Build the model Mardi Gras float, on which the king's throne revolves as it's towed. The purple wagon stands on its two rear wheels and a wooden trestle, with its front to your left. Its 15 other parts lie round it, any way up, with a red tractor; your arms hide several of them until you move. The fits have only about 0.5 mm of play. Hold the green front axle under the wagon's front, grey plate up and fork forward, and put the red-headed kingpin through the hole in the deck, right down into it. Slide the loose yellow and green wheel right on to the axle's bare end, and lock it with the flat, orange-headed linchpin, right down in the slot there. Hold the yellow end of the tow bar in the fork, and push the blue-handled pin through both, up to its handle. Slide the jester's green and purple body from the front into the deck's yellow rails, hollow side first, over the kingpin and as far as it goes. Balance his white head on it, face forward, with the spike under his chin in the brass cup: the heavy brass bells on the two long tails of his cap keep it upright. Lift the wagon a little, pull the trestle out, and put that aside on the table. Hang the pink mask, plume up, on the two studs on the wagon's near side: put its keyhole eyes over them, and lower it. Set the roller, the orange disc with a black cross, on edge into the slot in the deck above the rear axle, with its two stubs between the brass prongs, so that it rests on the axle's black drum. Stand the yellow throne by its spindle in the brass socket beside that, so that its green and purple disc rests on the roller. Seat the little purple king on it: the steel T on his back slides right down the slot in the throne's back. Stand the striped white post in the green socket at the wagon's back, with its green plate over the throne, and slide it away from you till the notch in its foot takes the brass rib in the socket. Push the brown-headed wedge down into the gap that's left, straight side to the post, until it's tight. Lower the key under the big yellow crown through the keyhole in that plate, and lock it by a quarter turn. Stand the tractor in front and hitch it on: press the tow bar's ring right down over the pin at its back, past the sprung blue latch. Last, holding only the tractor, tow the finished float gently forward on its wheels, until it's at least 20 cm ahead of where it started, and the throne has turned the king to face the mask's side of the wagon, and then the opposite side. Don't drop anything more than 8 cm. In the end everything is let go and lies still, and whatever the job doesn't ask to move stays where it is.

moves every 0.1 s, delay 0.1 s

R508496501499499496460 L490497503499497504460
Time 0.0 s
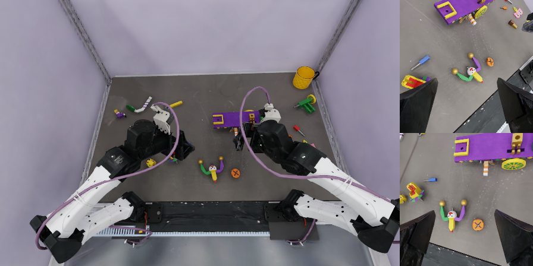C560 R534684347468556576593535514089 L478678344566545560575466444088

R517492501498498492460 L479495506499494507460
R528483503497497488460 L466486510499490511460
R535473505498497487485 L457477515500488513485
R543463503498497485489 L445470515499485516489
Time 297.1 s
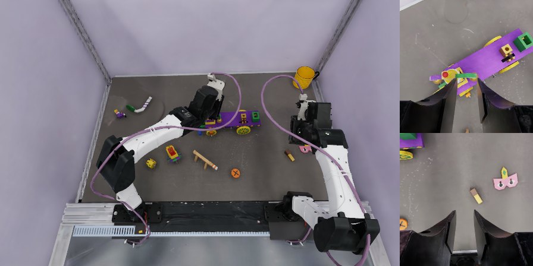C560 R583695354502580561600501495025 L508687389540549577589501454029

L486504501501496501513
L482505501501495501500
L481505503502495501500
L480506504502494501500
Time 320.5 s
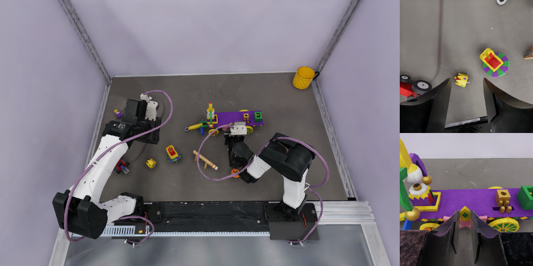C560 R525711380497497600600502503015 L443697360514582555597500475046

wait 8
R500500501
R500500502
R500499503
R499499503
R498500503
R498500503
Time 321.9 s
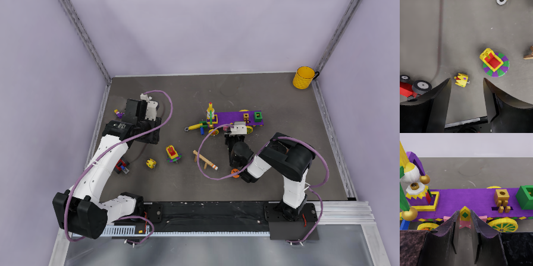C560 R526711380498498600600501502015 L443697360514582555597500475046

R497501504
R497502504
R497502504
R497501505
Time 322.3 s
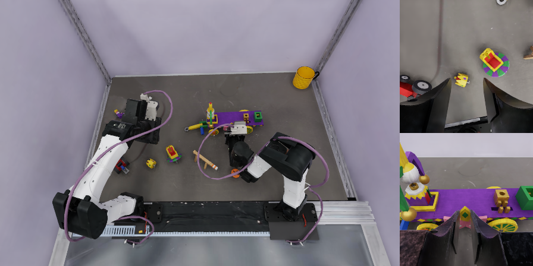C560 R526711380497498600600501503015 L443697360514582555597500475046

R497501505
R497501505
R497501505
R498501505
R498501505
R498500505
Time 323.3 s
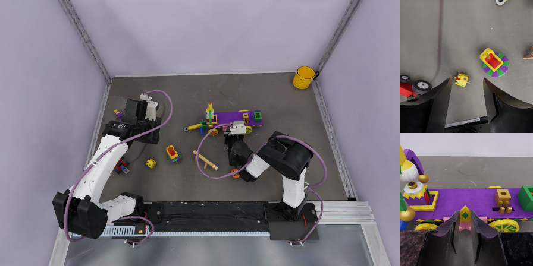C560 R525712381497498600600500503015 L443697360514582555597500475046

R500497500
R500497500
R500497500
R500497500
R500497500
R500497500
R500497500
R500497500
R500498500
R500497498
R500496495
R498496496
R496495497
R497496497
R497497497
R498498496
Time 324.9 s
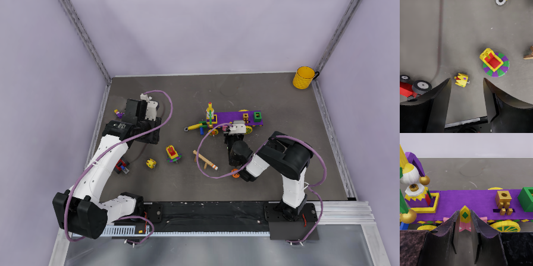C560 R525711381497497600600501503015 L443697360514582555597500475046

R498498496
R498498496
R498498496
R498498497
R498498497
R499499498
R500500498
R501501498
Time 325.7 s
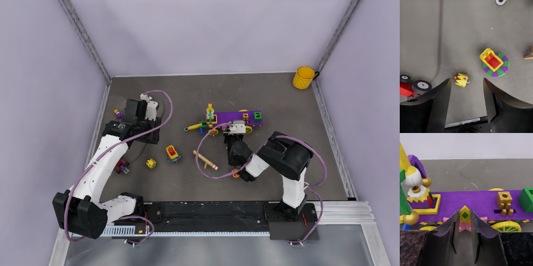C560 R524710381497496600600502503015 L443697360514582555597500475046

R501502498
R501503498
R501505498
R501506499
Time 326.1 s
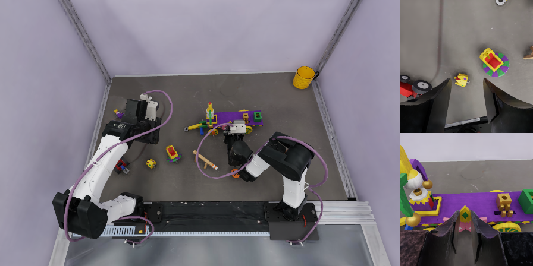C560 R524709381497496600600503503015 L443697360514582555597500475046

R501506499
R501506499
R501506499
R501505499
R501505499
R501504499
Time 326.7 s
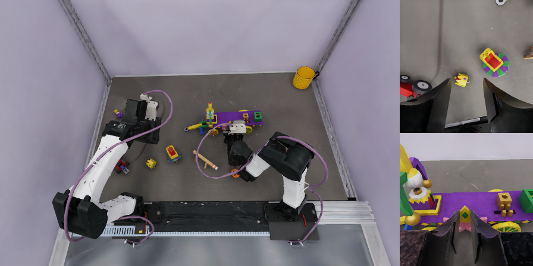C560 R524710381497496600600502503015 L443697360514582555597500475046

R501503499
R500502499
hold
hold
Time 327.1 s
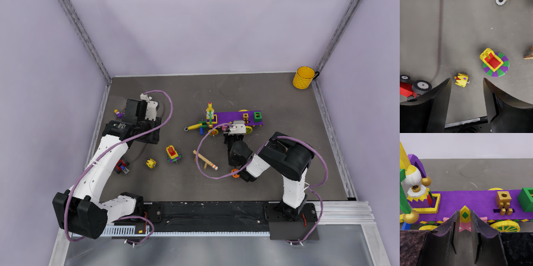C560 R525711381497497600600501503015 L443697360514582555597500475046

hold
hold
R501501501
R502502501
R502502501
R502502501
R502501501
R502501502
R502501501
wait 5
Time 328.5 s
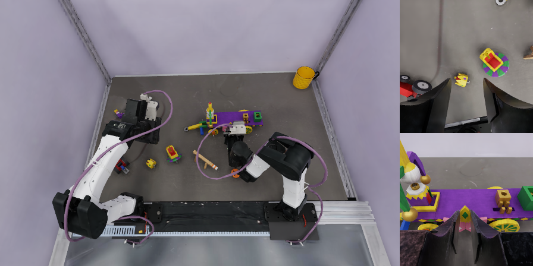C560 R525711381497497600600501503015 L443697360514582555597500475046

hold
hold
hold
hold
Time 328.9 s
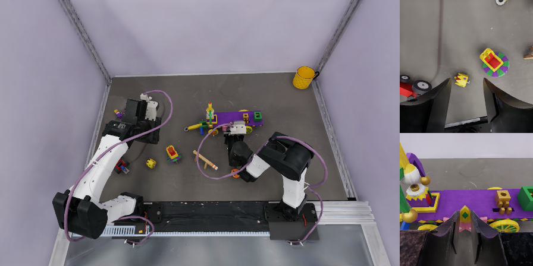C560 R525711381497497600600501503015 L443697360514582555597500475046

R499500501
R499500502
R498500503
R498500504
R497500504
R497499504
R496499504
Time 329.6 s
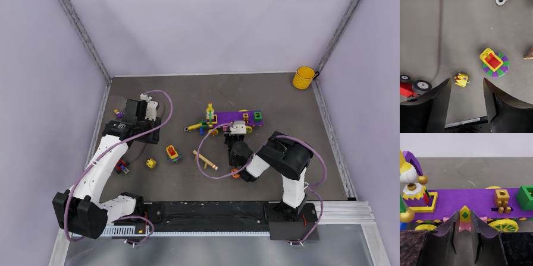C560 R526712381498498600600501502015 L443697360514582555597500475046

R495499504
R495498505
R495497506
R495497506
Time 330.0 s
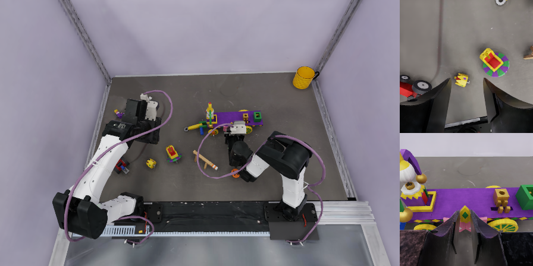C560 R526712381498498600600501502015 L443697360514582555597500475046

R495497506
R495497506
R495496505
R496496505
R496496505
R498496504
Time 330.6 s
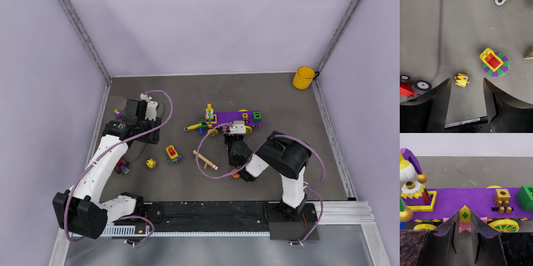C560 R525713382497498600600500503015 L443697360514582555597500475046

R499496503
R500496502
R501497501
R501497501
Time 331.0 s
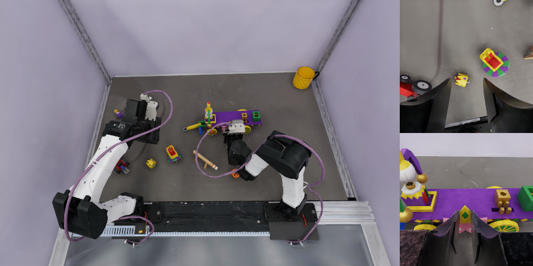C560 R524713382497498600600500503015 L443697360514582555597500475046

R501497501
R501497501
R501497501
R501497501
R501497500
R501498500
R501498500
R500498500
R500498500
R500498500
R500498500
R500498499
R500498499
R499498498
R498498497
R499499497
R498499496
R498498496500499501490
R497498496
R496498496
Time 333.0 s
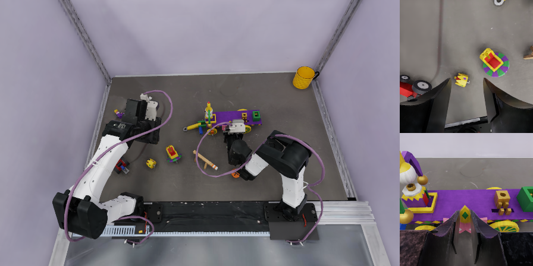C560 R524712383497497600600501503015 L443697360514582555597500475046

R495498496
R495497496500498501490
R494496496
R494497496
R495497496
R495497495
R495497495
R495497495
R496498496
R497499496
R498503496
R499506497499499498490
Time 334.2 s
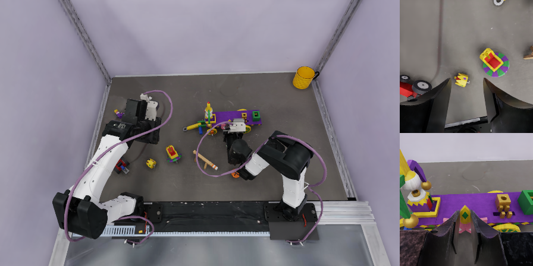C560 R524709383497495600600504504015 L443697360514582555597500475046

R500508497498499497490
R501508498498500497490
R502508498498500497490
R502508498498500497490
R502507499498500497490
R502507499498500497490
R502507499
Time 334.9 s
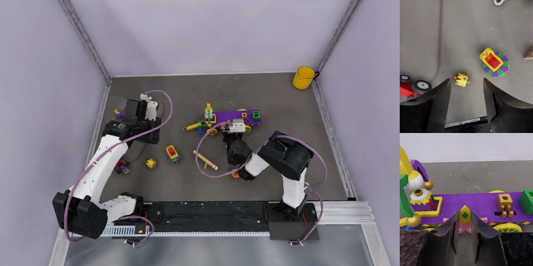C560 R523709382496496600600504504015 L443697360514582555597500475046

R502505499
R501504500
R501502500
hold
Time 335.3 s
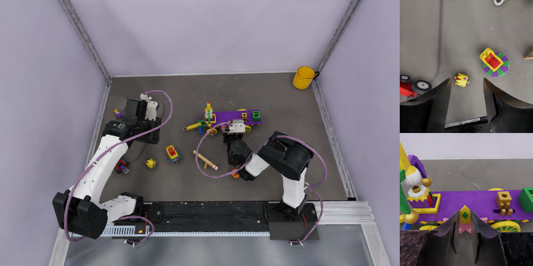C560 R523710382496497600600503504015 L443697360514582555597500475046

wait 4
R500501501
R500502501
R501503502
R501503503
R501501503
R500498502
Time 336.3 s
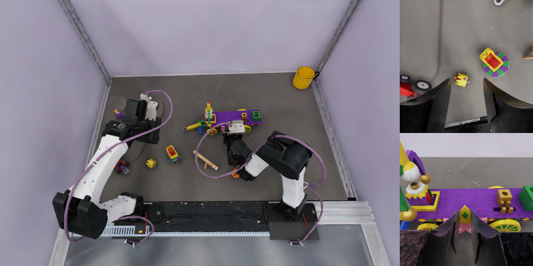C560 R524712382496498600600501504015 L443697360514582555597500475046

R500497502
R500496502
R500496502
R500496502
R500496502
R500496502
R499496501
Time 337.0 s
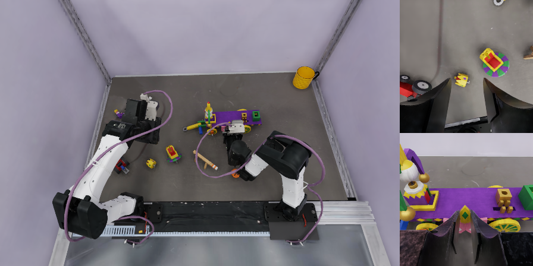C560 R524712382496498600600501504015 L443697360514582555597500475046

R499497501
R498498501
R498498501
R498499501
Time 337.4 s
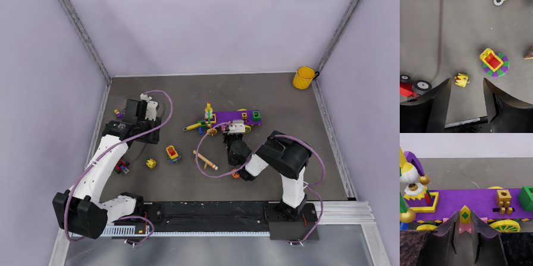C560 R524712382496497600600502504015 L443697360514582555597500475046

R499499500
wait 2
R498499500
R497498500
R497498500
R497498500
R499500501
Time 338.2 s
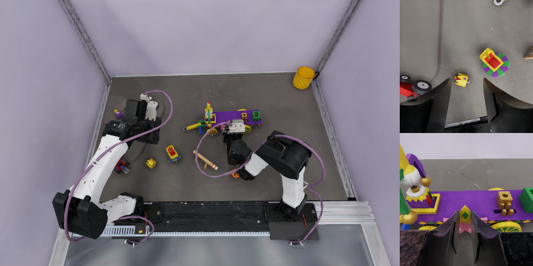C560 R523711383496497600600502504015 L443697360514582555597500475046

R501500502500501500490
R501501502
R500502501
R500502502
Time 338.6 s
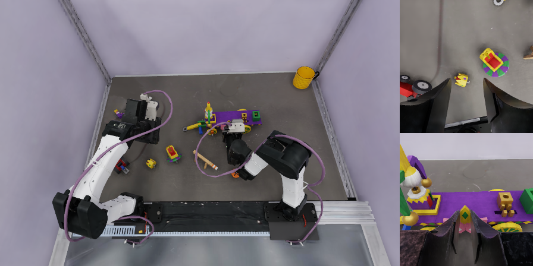C560 R523711383496496600600503504015 L443697360514582555597500475046

R500502502
R500500502
R501500503
R501499502
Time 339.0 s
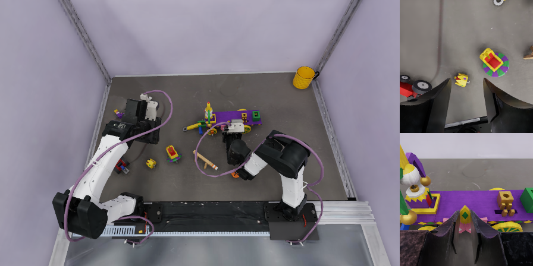C560 R523712383496497600600502504015 L443697360514582555597500475046

R500499502
hold
hold
hold
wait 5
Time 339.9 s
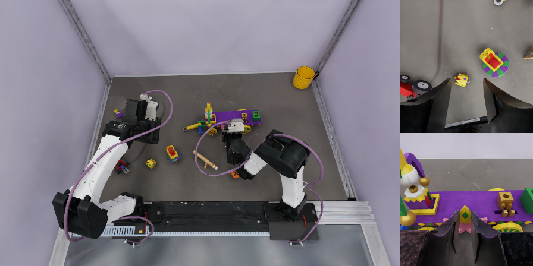C560 R523712384496497600600502504015 L443697360514582555597500475046

hold
R500499501
R500498502500501501490
R500498503
R500498504
R500499503
R500499503501501501490
R500500502
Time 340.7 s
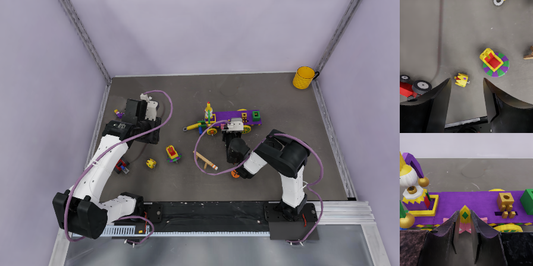C560 R523712385497498600600501503015 L443697360514582555597500475046

R500501501
R500502500
R500503500
R500503500500501500490
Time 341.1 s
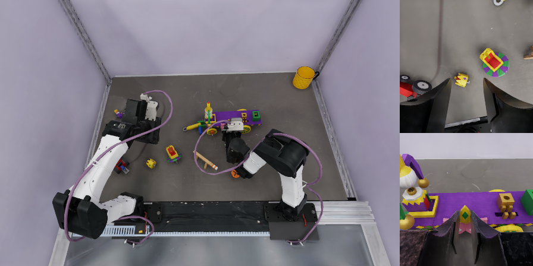C560 R523712385497497600600502503015 L443697360514582555597500475046

R500505500
R499506499499501499490
R499506499498500498490
R499507499
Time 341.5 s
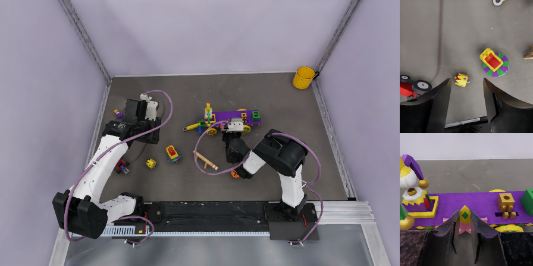C560 R523712385497496600600502503015 L443697360514582555597500475046

R499508499498500498490
R500508499498500498490
R500508499498500498490
R499508499498500498490
R500508499498500498490
R500508499498500498490
R500508499498500498490
R500508499498500497490
R501507499498500497490
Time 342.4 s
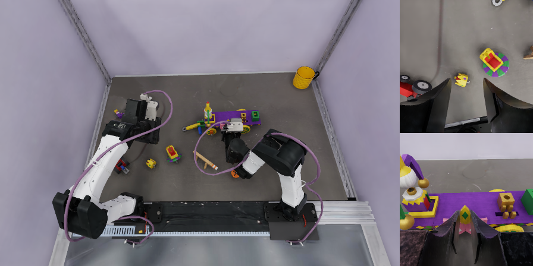C560 R522712385497496600600503503015 L443697360514582555597500475046

R501506499498500498490
R501505499498501498490
R501505499498501498490
R501505499498500498490
R501505499
R501505499
R502505499
R502505499
R502505499
R501504499
R501504499
R501504499
R501504499
R501504499
R501504499
R501504499
R501504499
R501504499
R501504499
R501502500499501499509
R500500501
R500500500
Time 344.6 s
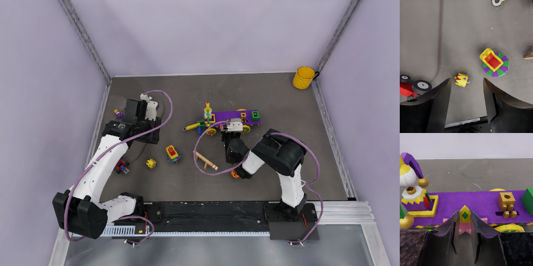C560 R522713385497496600600502503015 L443697360514582555597500475046

hold
R500499499
R500499498
R500499497500499500500
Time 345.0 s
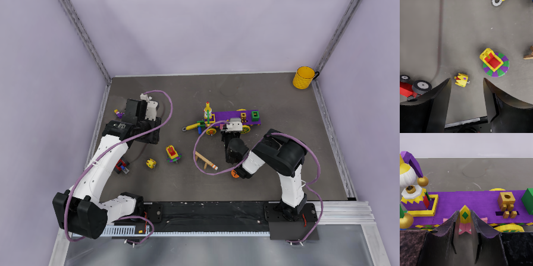C560 R522713385497497600600501503015 L443697360514582555597500475046

R500500496
R500501496
R500501496
R500503496
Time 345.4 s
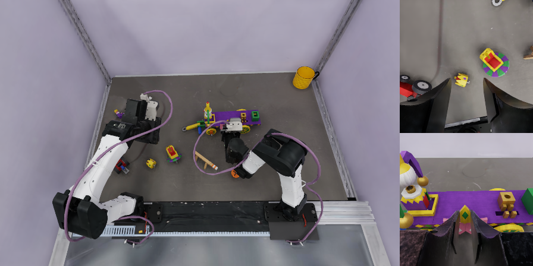C560 R522713385497498600600501503015 L443697360514582555597500475046

R500504496500499499500
R500505496
R501506496
R501506496
R501506496
R501506496
R501506497
R502506497
R501506497
R501506497
R500505498
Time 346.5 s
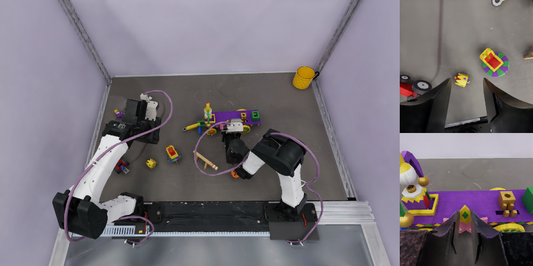C560 R522713385496496600600502504015 L443697360514582555597500475046

R500504499
hold
R499497501
R499497501
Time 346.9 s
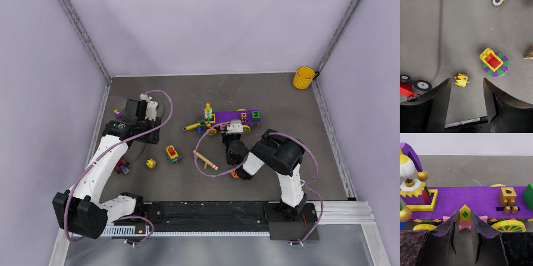C560 R523715384496498600600501504015 L443697360514582555597500475046

R499497501
R499497501
R499497501
R499497501
R499497501
R500497501
R500497500
R500497500
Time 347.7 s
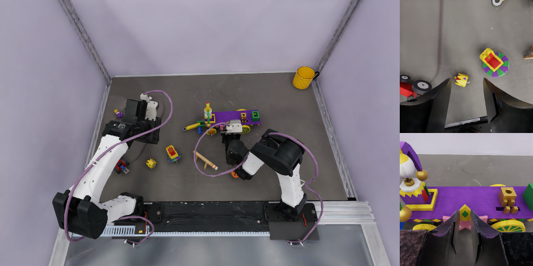C560 R522715384496498600600500504015 L443697360514582555597500475046

R500497500
R500498501501500501515 L496500499500498501500
R500499501501500501515 L493500497500497501500
R500497501502500502511 L488500496501494501500
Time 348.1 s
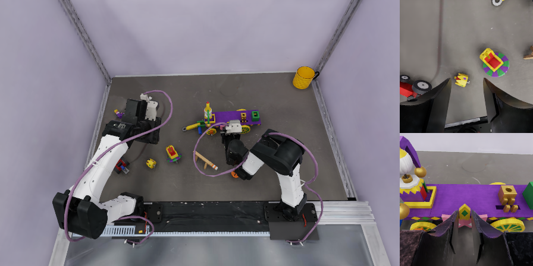C560 R523716384496500600600498504018 L443697360514582555597500475046

R499495501503499503500 L483499494501493500500
R498495501503499503500 L477500492500490501500
R498495501503499504500 L473501490499489501500
R498495501502499503500 L469502488499487501500
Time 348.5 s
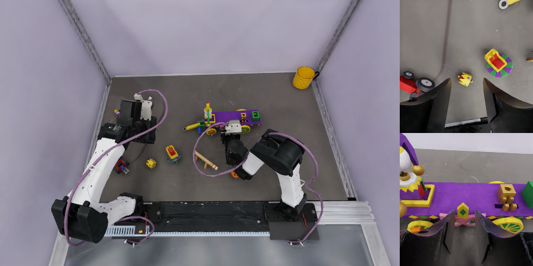C560 R523717384497501600600496503029 L439695360511580559598500481046

R498496501502499503500 L465502486499485501500
R499496497502499503500 L466502486500486501500
R500496493501498503500 L469501488500487501500
R500495488500497502500 L476503490499490501500
